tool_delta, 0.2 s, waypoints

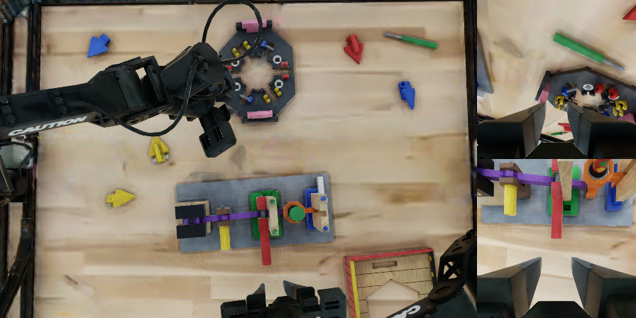R 35 749 -173, -14 94 31, 99 11 11, 33. L -45 795 138, 56 83 4, -37 20 91, 25. Camera 870, -3 100 5, 100 3 0

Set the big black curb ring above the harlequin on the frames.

R501502497501500500501 L499494497503492518501
